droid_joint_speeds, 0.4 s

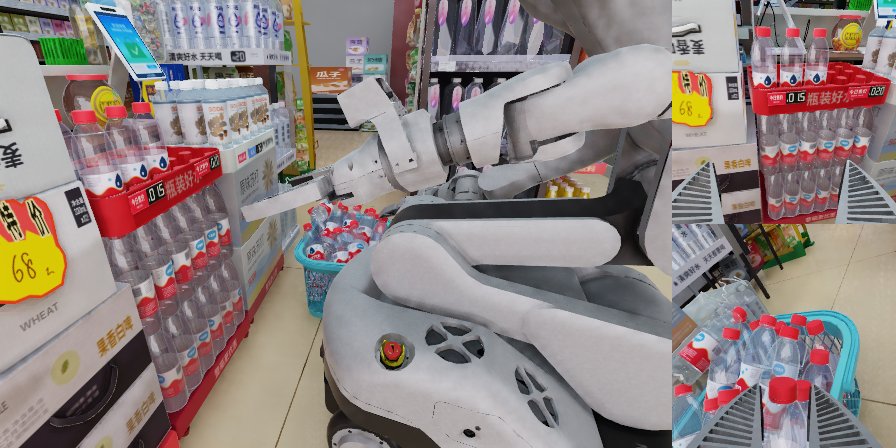R joints -98 4 -2 -107 43 20 -24, 300 -386 332, 68 -51 -53, -73 -51 -45, 44. L joints 128 -4 -8 -163 -5 18 -7, 337 253 613, 92 -2 -38, -2 -100 1, 119. Camera 88 673 782, 32 -86 -40, -94 -35 0

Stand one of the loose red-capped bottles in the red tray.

[0.12, -0.05, 0.04, 0.12, 0.06, -0.01, 0.02, 1.00, 0.00, 0.00, 0.00, 0.00, 0.00, 0.00, 0.00, 0.01]
